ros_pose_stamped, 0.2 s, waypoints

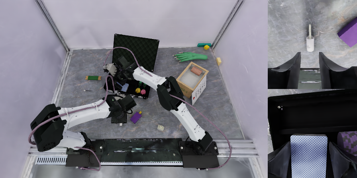R 398 154 30, 15 64 -76, 95 -31 -8, 70. L 140 118 48, 25 2 -97, 1 -100 -2, 32. Camera -112 15 859, 49 3 -87, 1 -100 -3
right_pose: {position: {x: 0.3976, y: 0.1538, z: 0.0302}, orientation: {x: -0.766, y: -0.541, z: -0.259, w: 0.232}}
right_gripper: {position: 0.0699}
left_pose: {position: {x: 0.1398, y: 0.1177, z: 0.0485}, orientation: {x: -0.992, y: -0.003, z: -0.126, w: 0.009}}
left_gripper: {position: 0.0317}

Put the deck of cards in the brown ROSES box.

right_pose: {position: {x: 0.3975, y: 0.1538, z: 0.0303}, orientation: {x: -0.766, y: -0.541, z: -0.259, w: 0.232}}
right_gripper: {position: 0.0704}
left_gripper: {position: 0.0318}
